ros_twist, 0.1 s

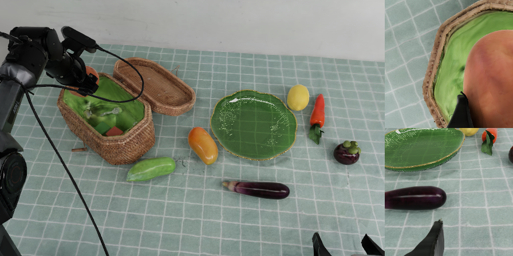R 168 -279 117, 92 10 -38, 7 -99 -9, 99. L 476 335 180, 40 5 -91, -36 -91 -21, 63. Camera -14 3 739, 56 6 -82, 10 -99 0

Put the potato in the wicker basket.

right_twist: {linear: {x: 0.000, y: 0.000, z: 0.000}, angular: {x: 0.00, y: 0.00, z: 0.00}}
right_gripper: {position: 0.099}
left_twist: {linear: {x: 0.013, y: -0.031, z: -0.136}, angular: {x: 0.12, y: 0.09, z: -0.02}}
left_gripper: {position: 0.023}
